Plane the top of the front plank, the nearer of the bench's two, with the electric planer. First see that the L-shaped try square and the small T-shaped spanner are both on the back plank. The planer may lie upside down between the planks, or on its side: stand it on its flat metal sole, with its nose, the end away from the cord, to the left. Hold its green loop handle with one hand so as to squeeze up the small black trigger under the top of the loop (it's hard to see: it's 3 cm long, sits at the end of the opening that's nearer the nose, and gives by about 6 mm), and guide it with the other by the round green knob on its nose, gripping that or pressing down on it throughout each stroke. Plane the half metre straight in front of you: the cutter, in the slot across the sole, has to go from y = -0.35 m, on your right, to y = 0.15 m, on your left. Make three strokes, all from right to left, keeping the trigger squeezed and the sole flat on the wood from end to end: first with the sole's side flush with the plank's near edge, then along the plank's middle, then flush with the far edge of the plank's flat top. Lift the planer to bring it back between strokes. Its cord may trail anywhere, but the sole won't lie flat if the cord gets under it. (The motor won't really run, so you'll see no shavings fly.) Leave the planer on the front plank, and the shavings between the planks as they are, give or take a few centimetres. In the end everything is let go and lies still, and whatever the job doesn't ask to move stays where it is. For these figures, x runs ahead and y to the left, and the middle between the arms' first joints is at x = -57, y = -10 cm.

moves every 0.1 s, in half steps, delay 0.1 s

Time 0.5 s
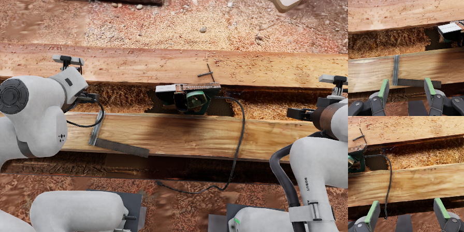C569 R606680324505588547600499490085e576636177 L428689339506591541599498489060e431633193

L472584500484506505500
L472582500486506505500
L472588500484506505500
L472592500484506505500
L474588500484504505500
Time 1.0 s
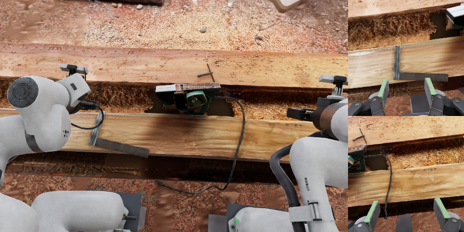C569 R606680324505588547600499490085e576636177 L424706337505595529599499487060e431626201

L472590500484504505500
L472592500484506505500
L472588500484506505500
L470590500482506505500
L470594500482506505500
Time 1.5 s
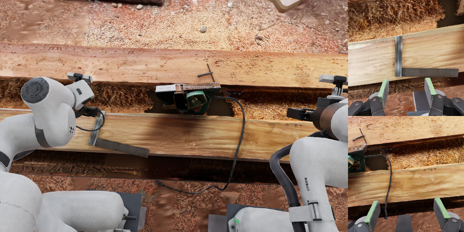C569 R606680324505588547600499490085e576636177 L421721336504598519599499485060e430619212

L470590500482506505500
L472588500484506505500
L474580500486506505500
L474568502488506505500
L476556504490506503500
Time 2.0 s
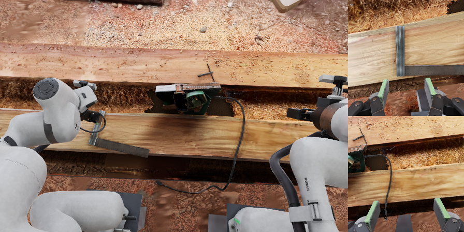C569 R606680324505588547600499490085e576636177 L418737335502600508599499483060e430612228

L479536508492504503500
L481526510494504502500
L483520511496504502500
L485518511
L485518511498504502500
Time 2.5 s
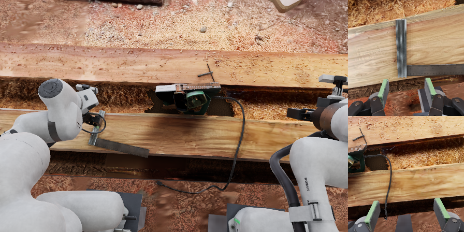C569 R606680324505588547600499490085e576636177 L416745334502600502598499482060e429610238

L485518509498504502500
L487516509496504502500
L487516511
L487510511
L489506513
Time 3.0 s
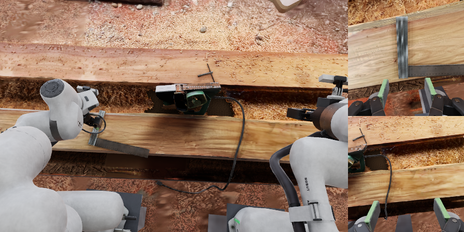C569 R606680324505588547600499490085e576636177 L415749333501600500598499482060e429610243

L491500511
L491498511
L493496511
L493496511
L495496510
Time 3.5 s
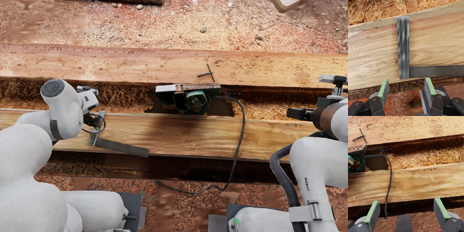C569 R606680324505588547600499490085e576636177 L414749334501600499598499481060e429609245

L496498506
hold
hold
L504502502
L504500500
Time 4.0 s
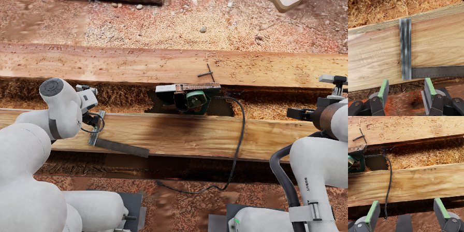C569 R606680324505588547600499490085e576636177 L414749335500600500598500480060e429609245

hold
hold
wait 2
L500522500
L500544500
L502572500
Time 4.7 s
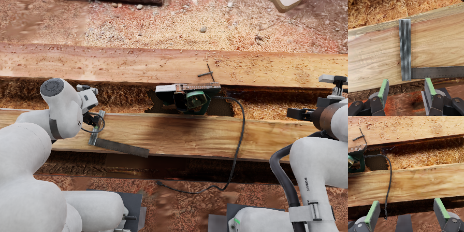C569 R606680324505588547600499490085e576636177 L414750335500600501598500480060e428609247

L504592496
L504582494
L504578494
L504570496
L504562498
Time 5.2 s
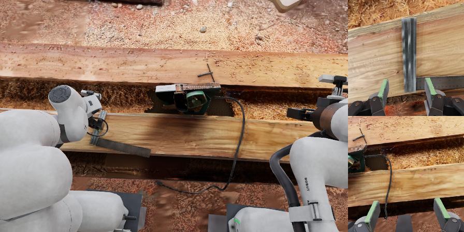C569 R606680324505588547600499490085e576636177 L414764335500600500598500480060e428610263

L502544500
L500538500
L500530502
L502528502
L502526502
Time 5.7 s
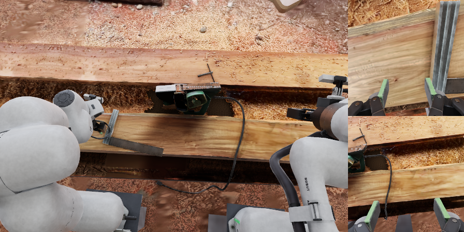C569 R606680324505588547600499490085e576636177 L413771335500600500598500480060e429612273

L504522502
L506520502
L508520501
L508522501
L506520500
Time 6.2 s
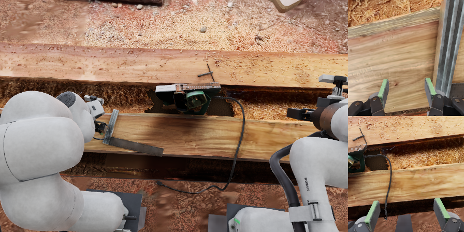C569 R606680324505588547600499490085e576636177 L413774335500600500598500480060e430614277

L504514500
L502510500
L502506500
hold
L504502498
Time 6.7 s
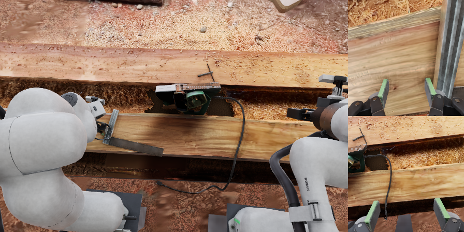C569 R606680324505588547600499490085e576636177 L414776335500600500598500480060e431615280

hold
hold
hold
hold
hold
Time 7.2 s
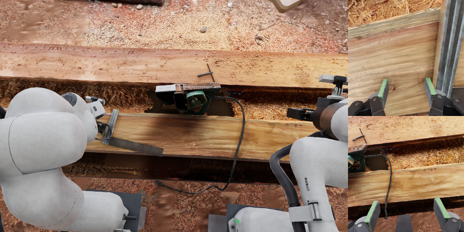C569 R606680324505588547600499490085e576636177 L414776335500600500598500480060e430615280

hold
L500484498
L500468498
L502446498
L506426498
L528422494
L544426492
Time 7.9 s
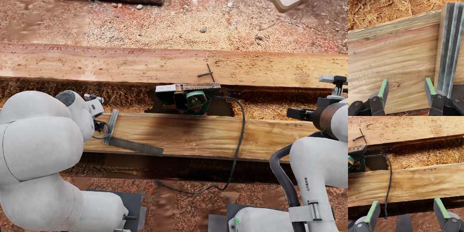C569 R606680324505588547600499490085e576636177 L413772337499600501598501479060e430613276

L567444489498498498500
L585464487
L589484485496500500500
L583498485
L557516483
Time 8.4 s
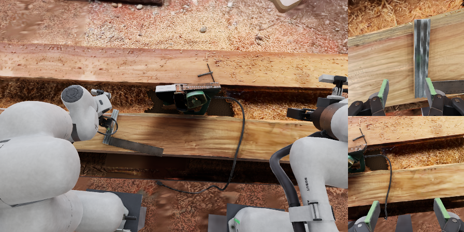C569 R606680324505588547600499490085e576636177 L424765339500600502598500478060e431611267

L535528485
L517528489
L509534491
L507534493
L508532495
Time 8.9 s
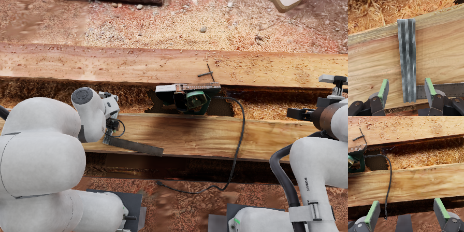C569 R606680324505588547600499490085e576636177 L429769337500600500598500478060e433612271

L508528497
L508520499
L508518501
L508516503
L506518504
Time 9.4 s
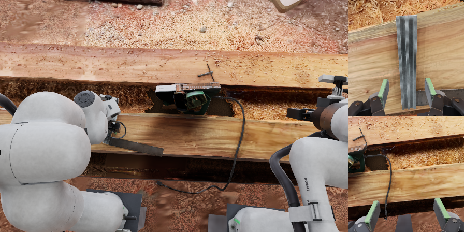C569 R606680324505588547600499490085e576636177 L429774336500600500598500479060e434613277

L506518504
L504514506
L504508506
L502504506
L502502506
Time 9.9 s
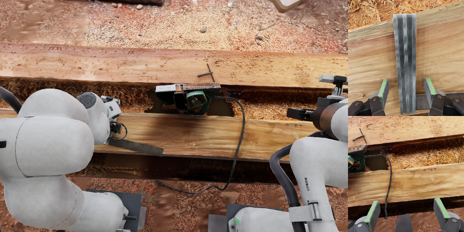C569 R606680324505588547600499490085e576636177 L429776336500600500598500479060e434614279

L502500506
L502500506
L504500504
L504500502
hold
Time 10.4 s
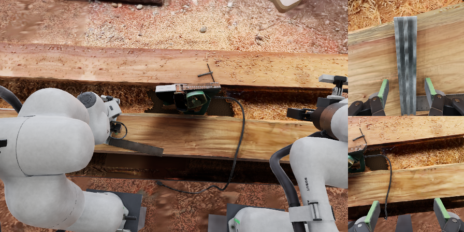C569 R606680324505588547600499490085e576636177 L429776337500600500598500479060e435614280

hold
hold
hold
hold
hold
L498500500500500500460
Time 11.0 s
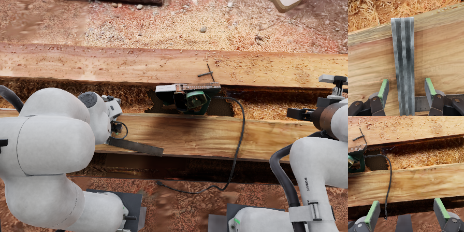C569 R606680324505588547600499490085e576636177 L430776337500600500598500478060e435615280

L498500500500500500460
L500500500500500500460
L500500500500500500460
L500500500500500500461
L500500500500500500470
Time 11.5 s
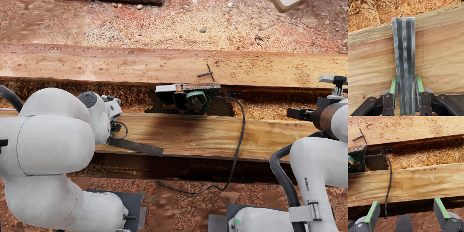C569 R606680324505588547600499490085e576636177 L430776337500600500598500479030e435615280

L500500500500500500472
L500500500500500500472
L500500500500500500472
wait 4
L494476504
L489450509
L474428524
L463406537
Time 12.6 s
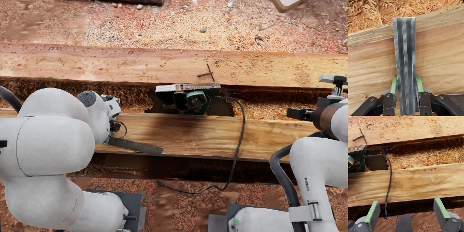C569 R606680324505588547600499490085e576636177 L429775338499600500598500478029e434614279

L450414550502496498490
L440428557502494500490
L436448553500494500490
L430468556
L429480560496498500490
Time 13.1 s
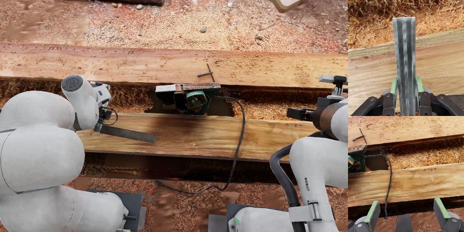C569 R606680324505588547600499490085e576636177 L419763349500600501598500482029e431612273

L425488566496496500490
L444496549
L446500554
L447500560496498500490
L441498571496496500490
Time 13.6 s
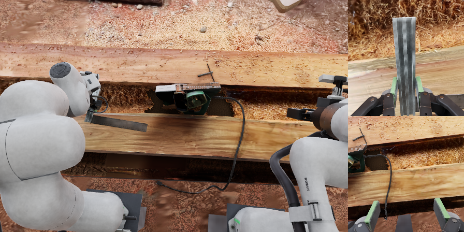C569 R606680324505588547600499490085e576636177 L409761360500600501599500485029e430615280

L444498583
L451500590496496498490
L459502594496496498490
L470504597496496498490
L478504598
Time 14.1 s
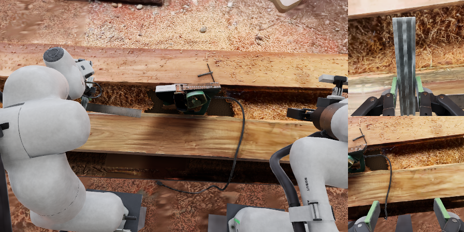C569 R606680324505588547600499490085e576636177 L402761374499600502599501489029e430619289

L484506602496496498490
L488504575496496498490
L488506575496494498490
L486504579496492496490
L487502589496490496490
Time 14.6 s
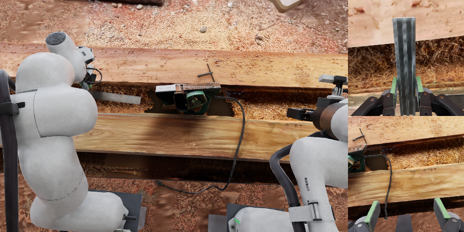C569 R606680324505588547600499490085e576636177 L401761391499600501599501489029e431626300

L488502571498492496490
L486504575498492498490
L486506579496490498490
L485504589496490496490
L484512600496490496490
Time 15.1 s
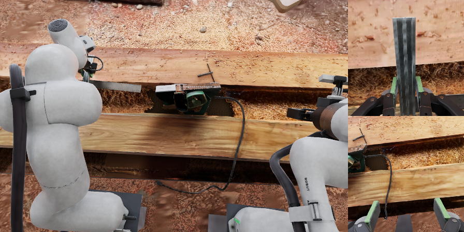C569 R606680324505588547600499490085e576636177 L400761404499600501600501491029e431633308

L482520600498490496490
L482522578498490498490
L483534562498492498490
L484540547496492496490
L487534533496492496490
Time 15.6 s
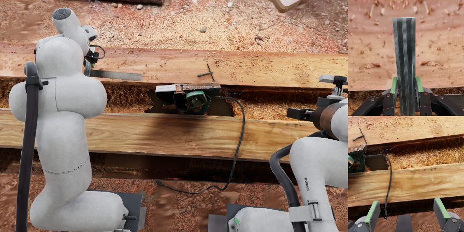C569 R606680324505588547600499490085e576636177 L399765418498600501600502494029e430643316

L484534525498494496490
L485530519498494496490
L487526515498494496490
L487522513498494496490
L487516509498494496490
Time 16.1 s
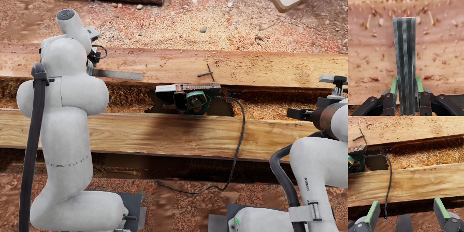C569 R606680324505588547600499490085e576636177 L399771422498600501600502494029e430650321

L487514507498494496490
L487514507498492496490
L487514507498492496490
L489516507500492494490
L488512505500494494490
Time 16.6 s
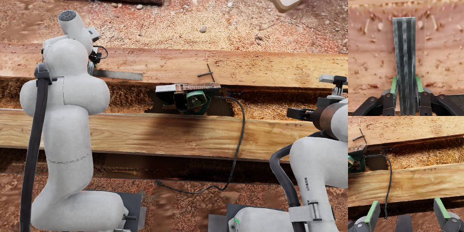C569 R606680324505588547600499490085e576636177 L399775424498600500600502494029e429653323

L488506503498494496490
L486504501498494496490
L486502499498494496490
L486502497498494496490
L486502497498494496490
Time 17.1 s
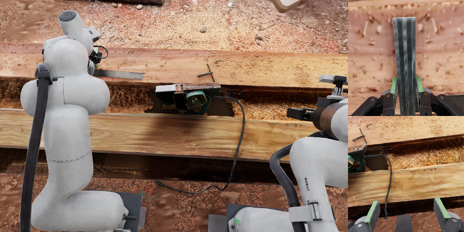C569 R606680324505588547600499490085e576636177 L399776425499600500600501495029e428654323

L488500497
L492500499
L496500498
hold
hold
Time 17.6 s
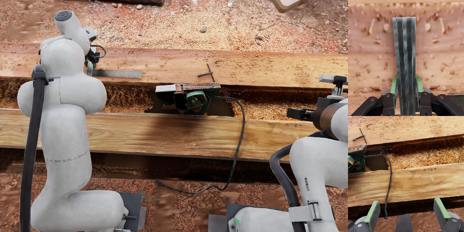C569 R606680324505588547600499490085e576636177 L397776425501600500600499497029e426655323

hold
hold
hold
hold
hold
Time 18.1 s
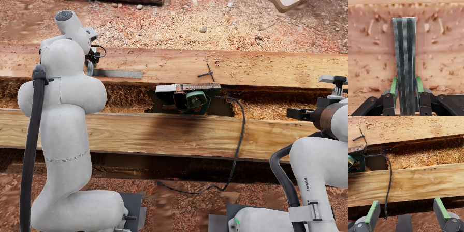C569 R606680324505588547600499490085e576635177 L398776425501600500600499497029e426655323

R493512513498492504500 L500496498500500502540
R486524525497484508500 L500494498500500502540
R475542544493472515500 L500468498500500500540
R467554561492462521500 L502442498500502500540
R464562571490456525500 L511420491500504496540
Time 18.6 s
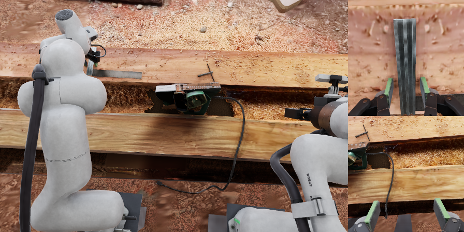C569 R604683326500589545600502497085e580632180 L397775425500600500600500497049e426654323

R462562579490454525500 L519406484499508492532
R475544564491466519500 L518426480499508492523
R475544566491466519500 L534442471499518486515
R473544568493464519500 L549458462498526480506
R481532558495470516500 L545476462498522480500
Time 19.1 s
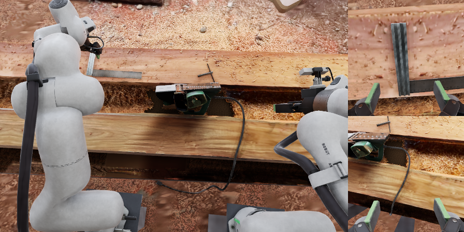C569 R597696337476590535596517523085e594621196 L401761426504600499600496491086e426648320

R479540562493468517500 L557482457500526474500
R475544568493464519500 L568484452501530468500
R481536558495470516500 L561488457502526472500
R479542562493468517500 L567484455502528470500
R477546564491464519500 L573482454501532468500
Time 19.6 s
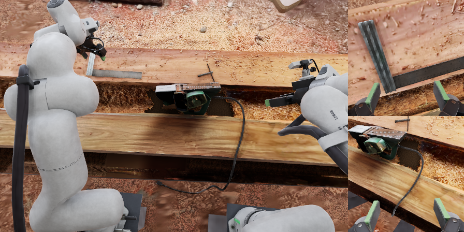C569 R593703345462589527589526538085e601615213 L409759422516599496596484478086e424645318

R480534552493468515500 L563484459502528472500
R481540558491466515500 L565484457504528470500
R477546564491462517500 L571484454503532468500
R482536554493470515500 L559486459502526472500
R485544563493468513500 L563484459502528470500
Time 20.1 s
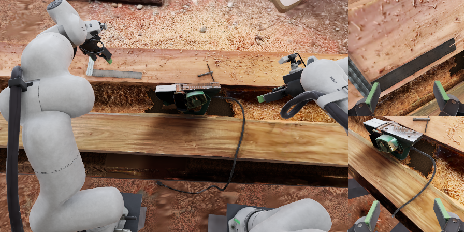C569 R587712353448584514575538553085e600611235 L420758417530595491587469462086e422644316

R481548568491462515500 L571482456503530468500
R487538557493468513500 L559484463504526472500
R489550567493466511500 L563484463504526470500
R484556572493462513500 L569484460503530468500
R487546559495468510500 L557486465504524472500
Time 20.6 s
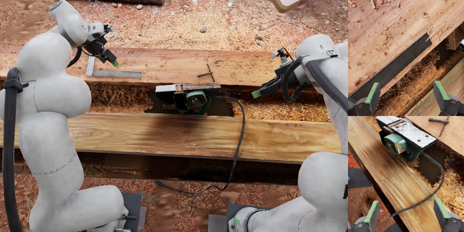C569 R582720362437577497557549566085e585615264 L432755411543589483572455448086e420644316

R489554565493466511500 L562488467504526470500
R483558568491462515500 L568488466503530466500
R487544557493470515500 L556492473504524472500
R485550561493466517500 L560496475504526470500
R481554564492462521500 L568496476503528466500
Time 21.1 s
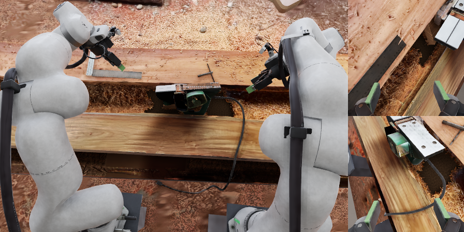C569 R578730371434572480539556573085e577628288 L442753405552581474555445437086e419644316

R484538555493470519500 L557498483504524470500
R485546561493468519500 L561498485503524468500
R481550566494464521500 L567496485503528464500
R484538555495468518500 L557496489504522470500
R479546558493470517500 L561496489503524468500
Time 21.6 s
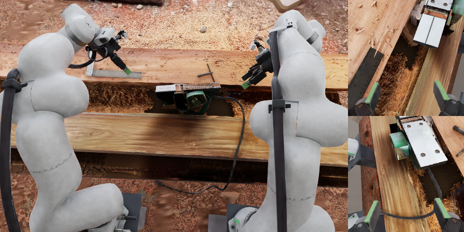C569 R574738379432565465520563575085e579644303 L452751400558573465536438431086e418647317

R475552558493468517500 L565496487503526466500
R476542552495474516500 L557496489504522470500
R468550551495478512500 L563504489504520470500
R462556547495482510500 L567512485504518472500
R463548541497488508500 L563514485502516474500
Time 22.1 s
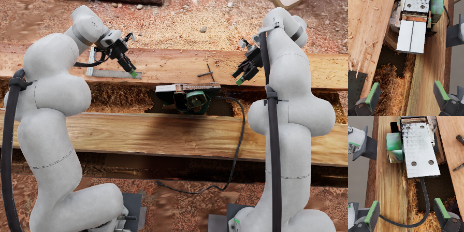C569 R568747387434558452503566575085e585665314 L462750396562564455516434427086e418651320

R463544535496492504500 L567524483502512478500
R468534529496496502500 L565530483503508482500
R470524524 L563534483503506486500
R476516520 L555532486503504488500
R485506513 L549532488505500492500
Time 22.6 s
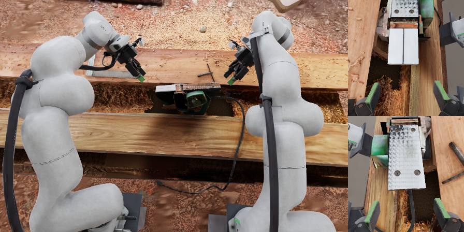C569 R562757392436557448498566575085e588681317 L472754392563558449505432427086e419655322

R493498509 L541530491506498494500
R496490506 L536528493506496494500
R498488504496504504500 L532526493506496496500
R496486504496504504500 L530526496508496495500
R496488502496504504500 L530526496508496495500
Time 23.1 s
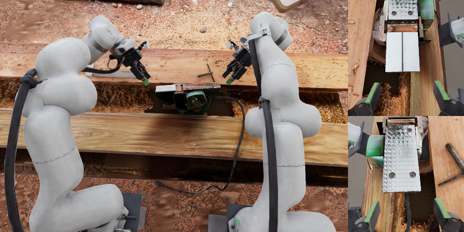C569 R561758393436557448497566575085e589685318 L476756390563557448503431428086e421656323

R496492502 L532526495508496495500
R498496500 L530524496506496496500
L526522496506496496500
L520518498506496496500
L518516501508494495500
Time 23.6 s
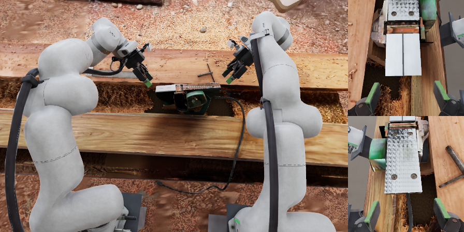C569 R560757394434555448497567574085e590686318 L479758388563557447502431428086e422656323

L516516503508494495500
L516514501506494496500
L514514501506496496500
L512512499506498498500
L506508498
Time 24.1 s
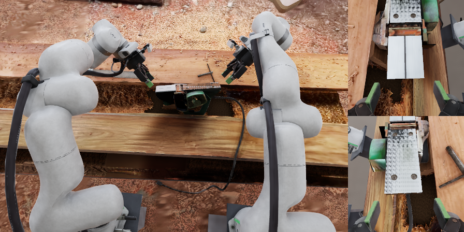C569 R560757394434555448497567574085e590686318 L481760389565557450502432426086e422656323

hold
L498498498
L494494498
L496494498
L496494498
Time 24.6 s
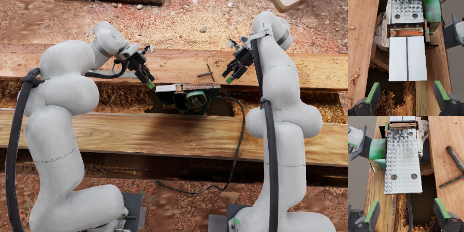C569 R560757394434555448497567574085e590686318 L481761389566557451502433425086e422656323

L500496498
hold
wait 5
R496498496 L504504498498498498500
R490498495500500498500 L508508495498498496500
R483500489 L513514491
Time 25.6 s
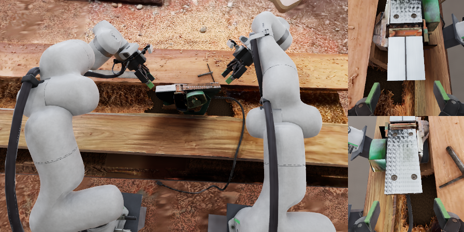C569 R560757393434555448497567574085e589686318 L481760388566557451502433426086e423655323

R479502486500500496500 L519518486
R476508482 L523524486
R478514478 L527524484
R480520476 L529524484
R484522473 L529522486
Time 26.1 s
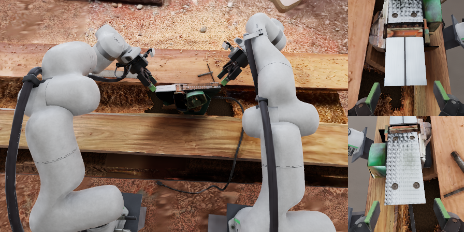C569 R554759391435554447498569573085e585682317 L484764385566556450502432426086e424655323

R494516476 L523516490
R496514478 L519514492
R498512480506498498500 L518512495
R499512482506498498500 L518510495
R501512484506498498500 L520510494
